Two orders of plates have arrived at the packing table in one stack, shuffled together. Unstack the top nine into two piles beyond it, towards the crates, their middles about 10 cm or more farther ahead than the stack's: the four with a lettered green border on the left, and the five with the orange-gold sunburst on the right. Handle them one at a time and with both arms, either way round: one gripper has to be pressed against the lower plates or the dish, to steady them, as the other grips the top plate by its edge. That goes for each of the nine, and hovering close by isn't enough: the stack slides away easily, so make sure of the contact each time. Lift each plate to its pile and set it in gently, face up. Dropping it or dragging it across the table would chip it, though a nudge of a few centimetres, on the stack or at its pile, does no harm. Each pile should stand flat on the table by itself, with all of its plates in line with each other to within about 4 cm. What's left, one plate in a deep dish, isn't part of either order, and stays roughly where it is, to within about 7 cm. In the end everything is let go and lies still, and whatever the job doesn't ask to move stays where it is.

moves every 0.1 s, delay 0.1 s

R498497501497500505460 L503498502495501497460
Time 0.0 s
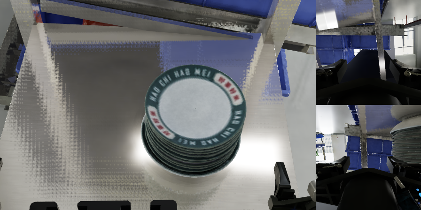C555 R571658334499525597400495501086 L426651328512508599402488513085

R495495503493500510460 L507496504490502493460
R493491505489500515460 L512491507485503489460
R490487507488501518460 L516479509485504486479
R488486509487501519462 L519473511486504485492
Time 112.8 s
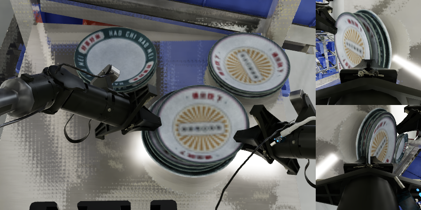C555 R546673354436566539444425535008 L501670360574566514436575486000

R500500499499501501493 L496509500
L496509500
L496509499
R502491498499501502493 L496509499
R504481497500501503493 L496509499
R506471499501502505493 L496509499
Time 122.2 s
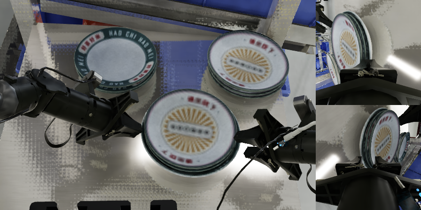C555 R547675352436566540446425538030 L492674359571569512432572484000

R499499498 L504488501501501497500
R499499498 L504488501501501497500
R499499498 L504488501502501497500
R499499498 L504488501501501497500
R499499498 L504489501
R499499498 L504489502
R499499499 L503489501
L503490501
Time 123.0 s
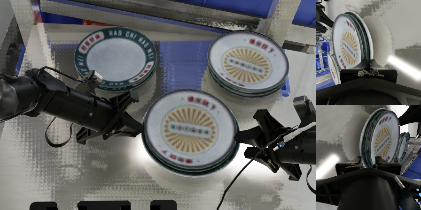C555 R547675352436566540446425538030 L492674359571569512433572484000

L503490501
L503490501
L503490501
L503490501
L503490501
L502491501
L501494501
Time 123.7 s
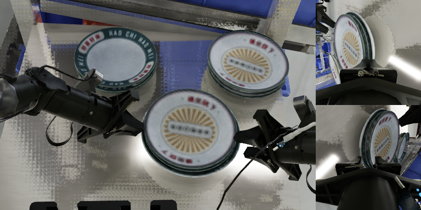C555 R547675352436566540446425538030 L493672359572568512433573485000

L500496501
L500498501
L500498501
L501498500
L501498500
L500498501
R499501500 L502498502
R497501501 L505499503
R496502501 L508499503
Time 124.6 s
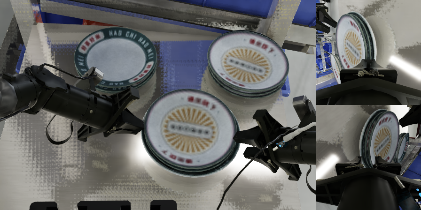C555 R547675352436566539446425537030 L493672359573568513434574485000

R496503502 L510501504
R496503503 L512503501
R497504503 L511504500
R498504503 L511505500
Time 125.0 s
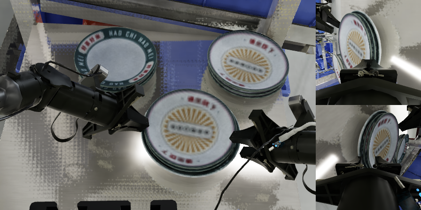C555 R545675352436565540446424537030 L496671360573567512434574486000

R500503502 L511506501
R501503501 L511507501
R501503501 L510509501
R501503501 L508509501
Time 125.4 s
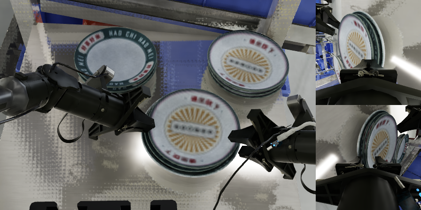C555 R545675353436565540446424537030 L499672360573567512435574486000

R501503501 L503509500
R501503501 L499510500
R501503501 L499512499
R501502501 L498514499
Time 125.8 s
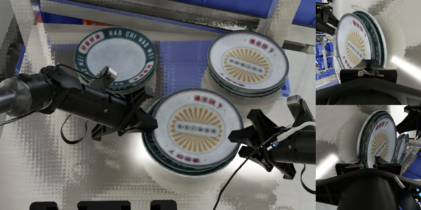C555 R545675353436566540446425537030 L499672360574566513435575485000

L498513499
L498512499
L498511499
L498510499
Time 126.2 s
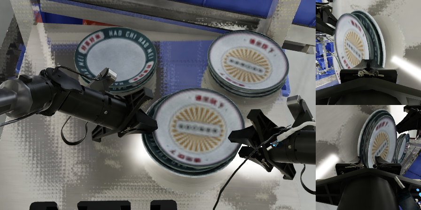C555 R545676353436566540446425537030 L499673360574566513435575485000

L498510499
L498510499
L498510499
L498510499
L498510499
L498509499
L498509499
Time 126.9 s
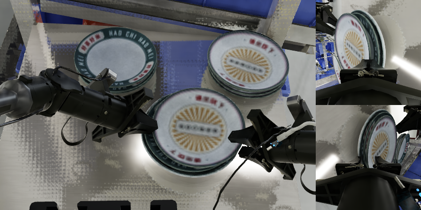C555 R545676353436566540446425537030 L499673360574566513436575485000

R500500500500500500471 L497509499
R500500500500500500471 L497509499
R500500500500500500485 L497509499
R500500500499501500494 L497509499
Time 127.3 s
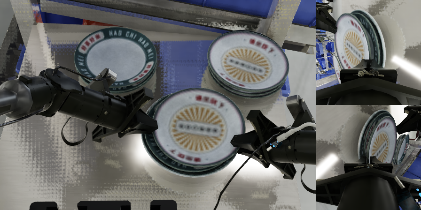C555 R545676353436566540444425535007 L499673360574566513436575486000

R502490499499501502494 L497509499
R505480498499502504494 L497509499
R507470500500502505494 L497509499
R509462505502502506494 L497508499
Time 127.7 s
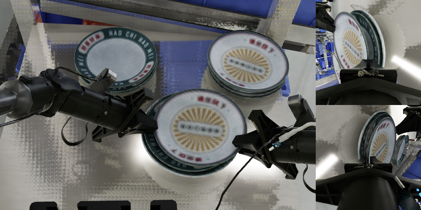C555 R546673352436566539445425537007 L499673360574566513436575485000

R510460518503504506494 L497507499
R510460527504505506494 L497506498
R506468524504504505494 L498505498
R510477527503505505494 L498504498
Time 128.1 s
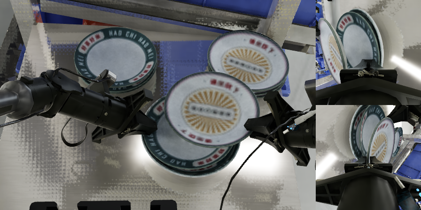C555 R550664358436563544450422537007 L499674360573567513435575485000

R514483532502507504494 L498504498
R516484534502508504494 L498504498
R520485538503509503494 L498499498
R523487541504511503494 L499493498
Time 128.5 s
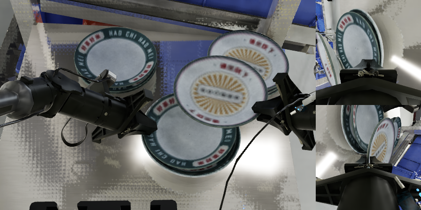C555 R555664367437562546453422541007 L499674360573567513435575485000

R525487542504512502494 L500489498
R526488543504513502495 L500482499
R527488544504513501494 L500475500
R525487541504512501494 L501472500
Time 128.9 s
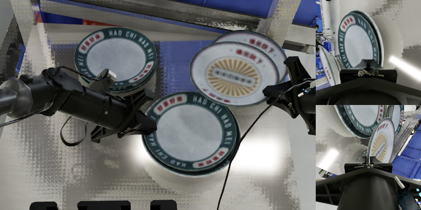C555 R563666378442563552458423547007 L499673359572569512433573484000

R525491540505511501494 L495473500
R524493538505511500494 L491472500503501498500
R519491531505509500495 L491475500503501497500
R514492523506507500495 L488487500502500497500
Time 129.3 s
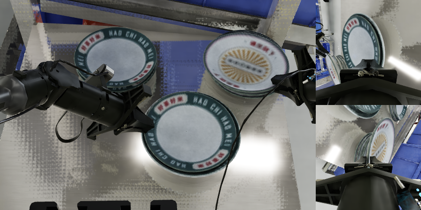C555 R570671388448564556463424553007 L496669359571569512432572484000

R509493518506505500494 L488497499
R507491514507503499494 L490499499502500498500
R506491511507502498495 L494498500502500497500
R505493508506502498495 L496497502502500497500
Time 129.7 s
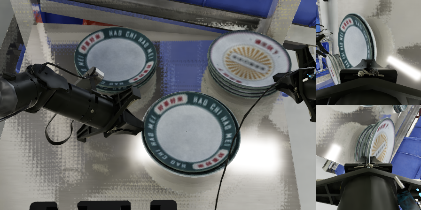C555 R571674391448562558465422552007 L492672358570570512432571483000

R505495507505502498495 L497496503502500497500
R505496505504502498495 L498497503502500497500
R504495504503502498495 L499496503502500497500
R504497502502502498495 L501494503
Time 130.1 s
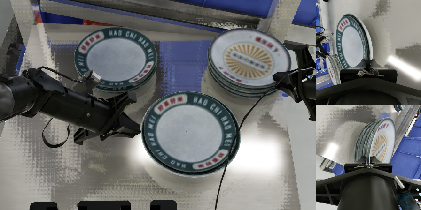C555 R571675392448561560465421550007 L491674357571569512433572484000

R504499502502502498495 L501492503
R504502501502502498495 L502492503
R504502501 L501492503
R503501500 L502492503
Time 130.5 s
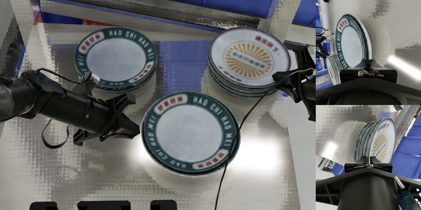C555 R571676393448560561466420549007 L491674358571569512433572485000

R503500500 L502492503
R503499499 L502492503
R503499499 L502492503
R503499499 L502491503
R503499499 L501492503
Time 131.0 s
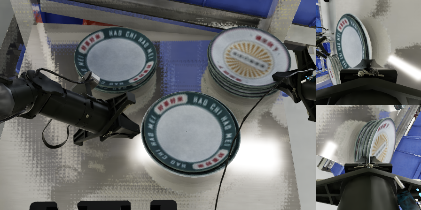C555 R571676393448560562466420549007 L491674358572569512433573484000

R503499499 L502493502
R503499499 L502493502
R503499499 L502493501
R503499499 L502493501
R503500499 L502493501
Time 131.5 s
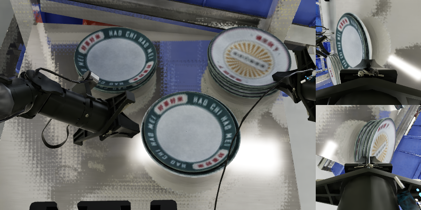C555 R571676393450560562465420549007 L491674358572569513433573484000

R502500500 L502493501
L502493501
L502493501
L502494501
L501495500
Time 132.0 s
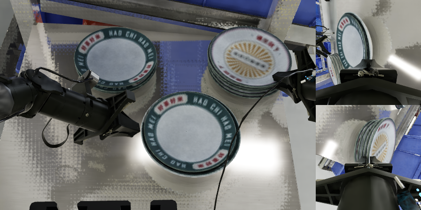C555 R571676393450560562465420549007 L491673358572568513434573484000

L501496500
L501496500
L501496499
L501496499
L501496500
L501496500
L501496499
L501496499
L501496499
R501500500500500500524 L502499501500501500530
R501500500500500500524 L503501502500501500530
R503494494500499501517 L502501501500500500520
R500486488501497502500 L501502500
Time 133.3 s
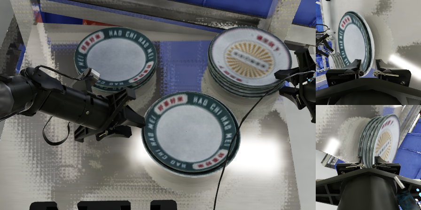C555 R574678392453563562464422552029 L491672359572568514434574485029

R495481477501494503500 L500502500
R491480467501490502500 L500503500
R482482461500486502500 L500502500
R475484458500484502500 L500502500
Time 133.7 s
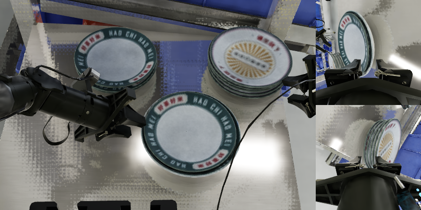C555 R576674383452565559460424551030 L491672359572568514434574485029

R474487461500484503500 L500502500
R471491462500484503500 L500502500
R468494463501484503500 L500502500
R468496465501485503500 L500502500
